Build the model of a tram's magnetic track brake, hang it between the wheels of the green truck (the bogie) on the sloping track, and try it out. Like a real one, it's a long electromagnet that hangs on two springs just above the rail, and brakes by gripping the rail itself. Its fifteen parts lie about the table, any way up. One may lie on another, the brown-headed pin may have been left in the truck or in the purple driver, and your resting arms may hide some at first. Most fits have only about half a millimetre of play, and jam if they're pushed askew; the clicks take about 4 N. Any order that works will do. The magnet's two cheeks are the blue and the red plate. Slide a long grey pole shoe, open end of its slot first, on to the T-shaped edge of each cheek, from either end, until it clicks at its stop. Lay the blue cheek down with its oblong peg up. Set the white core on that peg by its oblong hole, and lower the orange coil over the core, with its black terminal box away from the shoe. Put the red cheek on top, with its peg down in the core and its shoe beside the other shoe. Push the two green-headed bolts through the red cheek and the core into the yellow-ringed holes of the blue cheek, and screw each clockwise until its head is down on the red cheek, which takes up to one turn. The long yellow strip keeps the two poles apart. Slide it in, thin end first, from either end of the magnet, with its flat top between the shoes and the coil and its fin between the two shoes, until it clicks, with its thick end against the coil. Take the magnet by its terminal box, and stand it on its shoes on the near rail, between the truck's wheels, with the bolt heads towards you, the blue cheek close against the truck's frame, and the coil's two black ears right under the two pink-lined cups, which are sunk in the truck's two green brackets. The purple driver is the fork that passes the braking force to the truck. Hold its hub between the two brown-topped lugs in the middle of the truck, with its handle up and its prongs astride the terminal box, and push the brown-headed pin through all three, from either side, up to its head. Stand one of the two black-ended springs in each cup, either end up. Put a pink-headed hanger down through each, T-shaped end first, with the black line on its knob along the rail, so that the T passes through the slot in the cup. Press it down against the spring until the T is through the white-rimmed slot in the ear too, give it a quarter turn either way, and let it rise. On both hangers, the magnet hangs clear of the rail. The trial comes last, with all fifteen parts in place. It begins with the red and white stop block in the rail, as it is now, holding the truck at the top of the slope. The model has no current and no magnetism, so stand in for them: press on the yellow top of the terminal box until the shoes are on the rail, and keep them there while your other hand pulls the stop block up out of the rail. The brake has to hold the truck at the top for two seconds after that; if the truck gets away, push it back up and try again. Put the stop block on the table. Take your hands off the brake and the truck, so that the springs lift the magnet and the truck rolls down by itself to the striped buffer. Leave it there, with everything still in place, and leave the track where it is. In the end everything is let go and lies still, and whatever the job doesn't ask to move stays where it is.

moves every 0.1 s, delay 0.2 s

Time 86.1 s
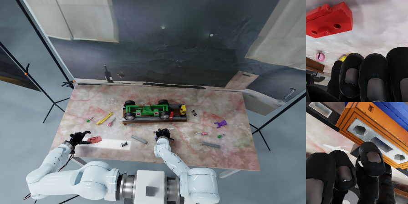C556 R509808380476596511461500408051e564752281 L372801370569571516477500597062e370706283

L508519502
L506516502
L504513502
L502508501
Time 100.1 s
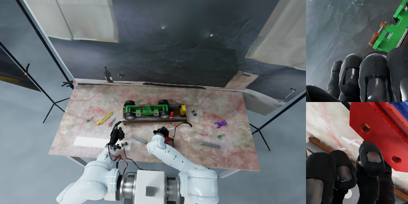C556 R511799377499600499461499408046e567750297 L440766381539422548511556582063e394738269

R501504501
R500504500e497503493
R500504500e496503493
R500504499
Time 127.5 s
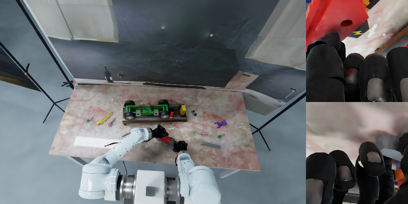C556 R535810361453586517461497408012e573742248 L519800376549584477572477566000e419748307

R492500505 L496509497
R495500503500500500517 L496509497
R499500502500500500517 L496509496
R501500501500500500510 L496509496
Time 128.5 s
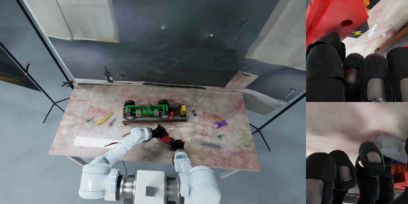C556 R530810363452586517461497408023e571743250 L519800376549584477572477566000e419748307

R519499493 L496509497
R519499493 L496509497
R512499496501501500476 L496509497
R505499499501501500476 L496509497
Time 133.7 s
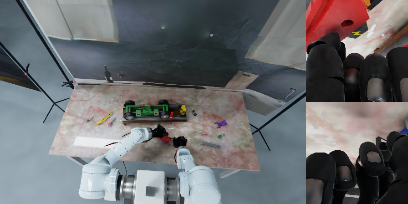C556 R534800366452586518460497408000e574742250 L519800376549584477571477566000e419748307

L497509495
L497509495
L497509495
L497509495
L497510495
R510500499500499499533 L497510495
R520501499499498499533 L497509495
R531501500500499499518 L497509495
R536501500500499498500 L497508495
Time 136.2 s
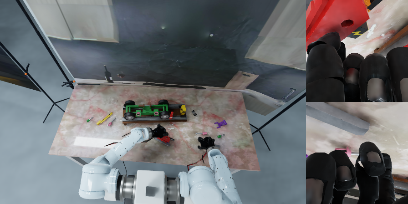C556 R584801364458590512470499405030e595727249 L519800376549584477571477566000e419748307

R524502499 L497509495
R524502499 L497509495
R530501499500498499500 L497510495
R539501500e513490511 L497510495
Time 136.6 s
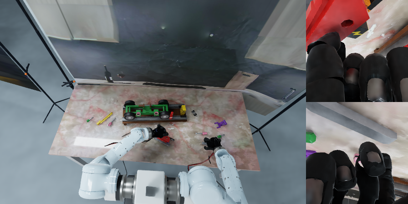C556 R595802363459591511472499404030e599725251 L519800376549584477571477566000e419748307

R525501500 L497510495
R524503499500499498500 L497510495
R530502499500498498500 L497509495
R535502499 L497509495
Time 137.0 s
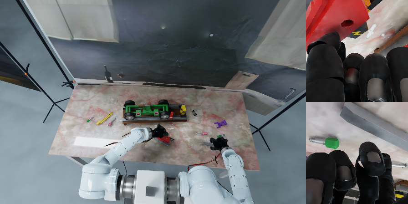C556 R607802363460591510474500404030e602722254 L519800376549584477571477566000e419748307

R524502499499499499500 L497508495
R519502499 L497508495
R517502499500499499500 L497508495
R517502499 L497508495
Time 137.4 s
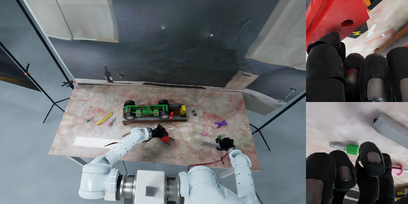C556 R618802362461592509476499403030e605720258 L519800376549584477571477566000e419748307

R513502499500499499500 L497509495
R511502499 L497509495
R506502499 L497509495
R505502499 L497510495
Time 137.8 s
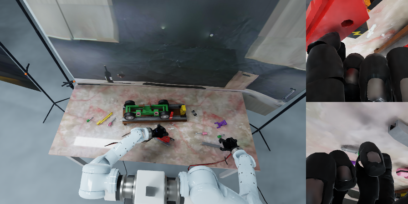C556 R624802362462592509477500403030e606720261 L519800376549584477571477566000e419748307

R506501499 L497510495
R507501499499499499500 L497510495
R507501499 L497509495
R506501500 L497509495
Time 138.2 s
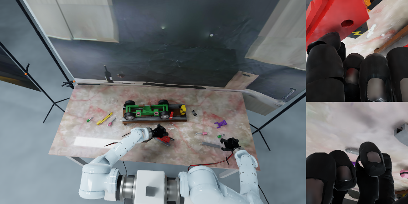C556 R626802362463592509477500403030e607720262 L519800376549584477571477566000e419748307

R503502499 L497509495
L497508495
L497508495
L497508495
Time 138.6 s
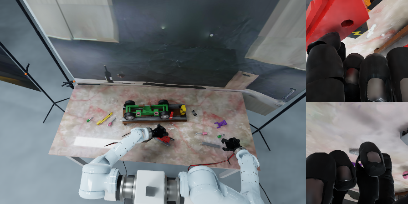C556 R628802362463593508478500403030e607720263 L519800376549584477571477566000e419748307

L497508495
L497509495
L497509495
L497509495
R497500498503501498500 L497510495
R495500497506502496500 L497510495
R491500495509503494500 L497510495
R490498495511504493500 L496509495
R490499495509503495500 L496509495
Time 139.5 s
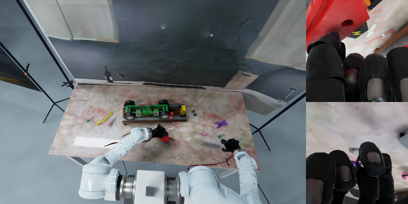C556 R627803361466593512476504403030e606720260 L519800376549584477571477566000e419748307

R492498497507502496500 L497508495
R493498497507503496500 L497508495
R493499497507503496500 L496508495
R494499497506502497500 L496509495
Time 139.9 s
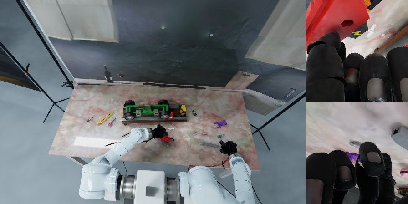C556 R624803359477593527473521406030e601722252 L519800376549584477571477566000e419748307

R495498498505501497500 L497509495
R497499499503501498500 L497510495
L496510495
L496510495
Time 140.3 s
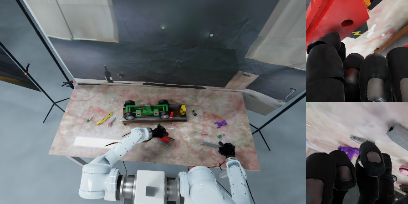C556 R622802358482592535472529409030e598723249 L519800376549584477571477566000e419748307

L496509495
L496509495
L496509495
L496509495
L496509495
R496498501496499498500 L496509495
R493496502492499496500 L496509495
R488491504487498493500 L496508495
R484490504484497491500 L496508495
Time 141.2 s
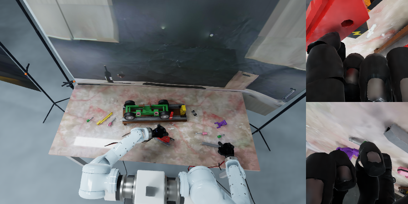C556 R620802358484594531472526408030e599722248 L519800376549584477571477566000e419748307

R482488505485496491500 L496509495
R483490504487497492500 L496509495
R488492504490498494500 L497510495
R490495503493498496500 L496510495
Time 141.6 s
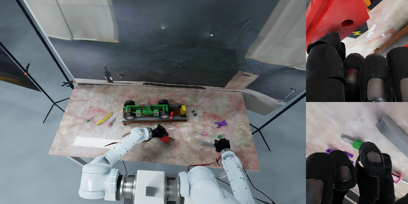C556 R615799359495600509477507403030e604717250 L519800376549584477571477566000e419748307

R495497502497499499500 L496510495
R497499501 L496510495
L496510495
L496510495
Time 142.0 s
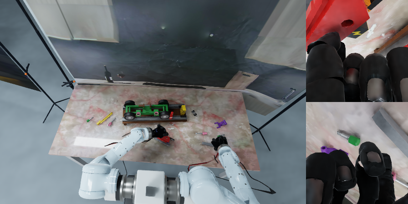C556 R612798360500600500479500402030e606715252 L519800376549584477571477566000e419748307

L496510495
L496509495
L496509495
L496509495
R501504502 L496509495
R502508505 L496509495
R502514509 L496509495
R502518512 L496509495
R501520510 L496509495
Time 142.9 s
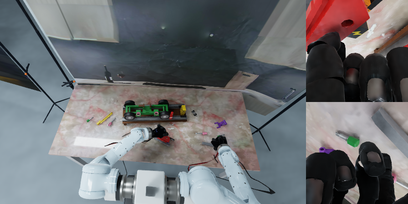C556 R612800361499600500478500402030e606716254 L519800376549584477571477566000e419748307

R501521506 L496509495
R501518502 L496509495
R501515501 L496509495
R500509501 L496508495
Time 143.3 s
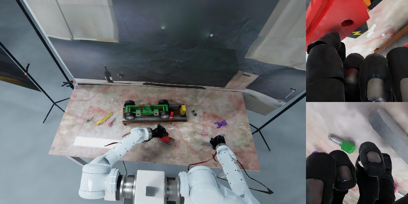C556 R613808365499600500479500402030e605721259 L519800376549584477571477566000e419748307

R500505500 L496508495
L496509495
L496510495
R500501500500500499468 L496510495
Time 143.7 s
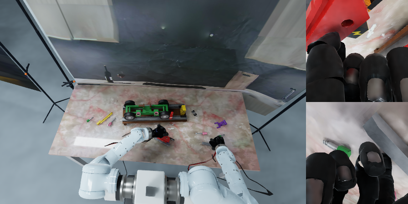C556 R613811365499600500479500402030e604723260 L519800376549584477571477566000e419748307

R500501500500500499468 L496510495
R500500500500500500488 L496510495
R500500500500500500488 L496510495
R500500499500500500488 L496510495
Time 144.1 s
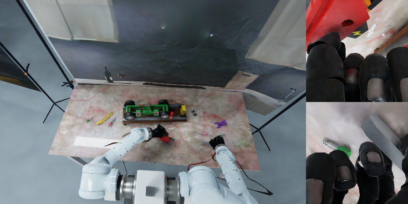C556 R613811365500600500479500402015e604723260 L519800376549584477571477566000e419748307

R500496499 L496510495
R500492500 L496510495
R500482501 L496510495
R500475501 L496510495
R500478501 L496510495
R500484501 L496510495
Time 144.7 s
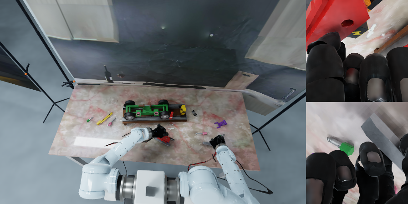C556 R613807365500600500478500402015e605721259 L519800376549584477571477566000e419748307

R500492500 L496510495
R500496500 L496510495
L496510495
L496509495
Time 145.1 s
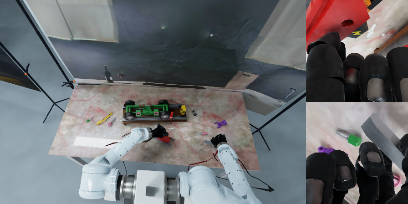C556 R613801365500600500479500402015e606718257 L519800376549584477571477566000e419748307

L496509495
L496509495
L496509495
L496509495
L496509495
R491496502502498499490 L496500495
R481491503504496497490 L496490495
R467485505508493496490 L492475498495498499531
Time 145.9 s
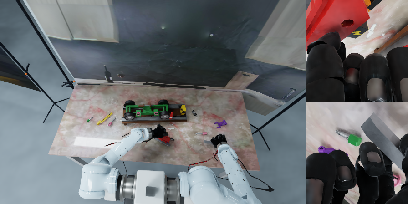C556 R612801365500600501479501402015e606717257 L519800376548584477571477566000e419748307

R457482505510492495490 L488462502492494496531
R449480505511491495490 L478465505487489494518
R446478505512490494490 L472469505482486493500
R445477505512490494490 L467474507481484493500
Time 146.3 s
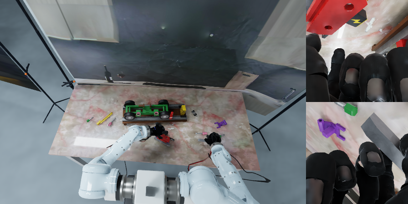C556 R599794368508599513489514402015e605717254 L515789375552580470567484573028e415747304

R444478505511490495490 L468475507481484492500
R444477506512490495490 L468477506480484493500
R445477506512490494490 L468476507481484493500
R445477506512490494490 L468475507481484493500
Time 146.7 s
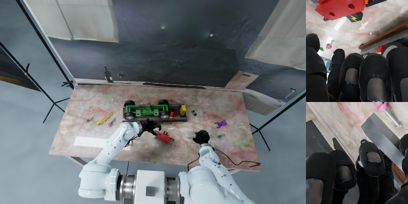C556 R578784371515594532506531405015e604719253 L503778377568563461548502588029e411747299

R445476507512490495490 L468476506481484493500
R445476507512490495490 L468476506481485492500
R445476507512490494490 L468476505481485492500
R445476507512490494490 L472480505483486494500
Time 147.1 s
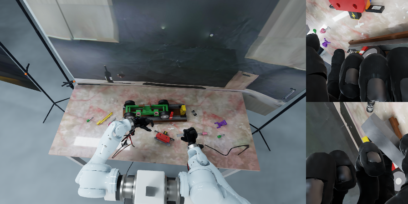C556 R557774375519584550523546414015e600725255 L491768380582542463528526592029e407746295

R446476507512490495490 L477483504486489496500
R446477507512490495490 L484487503491492497500
R446477507512490494490 L488490503494494498500
R446477506512489494490e483519521 L494496501497497499500
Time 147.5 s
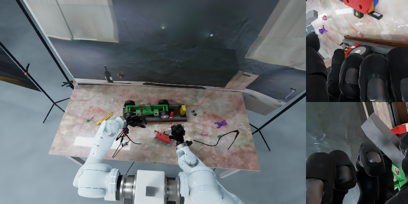C556 R535764378519572567540557428015e594734260 L481760382591527470515546587029e405745293

R446477507512489494490e483518523 L497499501
R454480506510491494490
R461483505509493496490
R472488504507495497490
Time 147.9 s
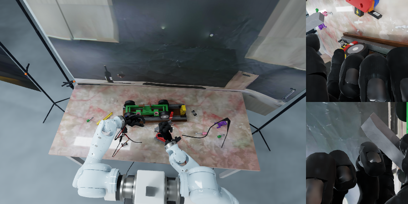C556 R514754382515557581556562445015e587741267 L479758382593525473512550586029e404745292

R480492502504496498490
R489496501502498499490
R495499500
hold
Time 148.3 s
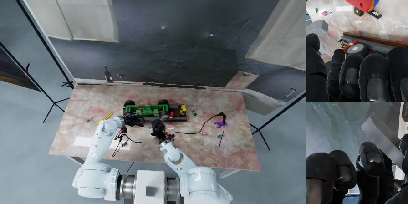C556 R504750383512550586562564454015e583745272 L479758382593525473512549586029e404745292

hold
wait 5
L505500499
L509500498
L517499497500500499500
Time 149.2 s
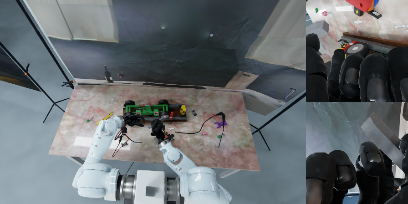C556 R503750383512549586562564455015e582745273 L479758382593525473512549586029e405745292

L520499497501499499500
L514499497
L512501496
L512502497
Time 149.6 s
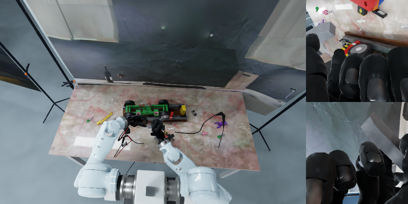C556 R503750383512549586562564455015e582745273 L485758381593525474511548587029e406746292

L513501496
L510501498
L509501498
L508501498
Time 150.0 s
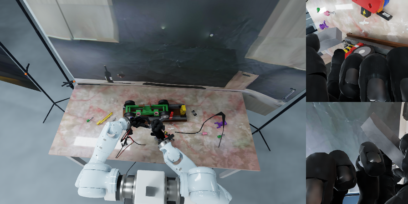C556 R503750383512549586562564455015e582745273 L488759380593525474511548587029e408747292

L509501498
L506501498
L505501499
L504501499
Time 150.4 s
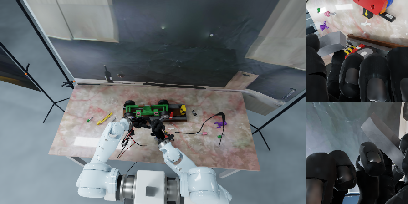C556 R503750383512549586562564455015e582745273 L491759380593525474511548587029e409748291

L503501499
hold
L502500500500500499470
L502500500500500499470
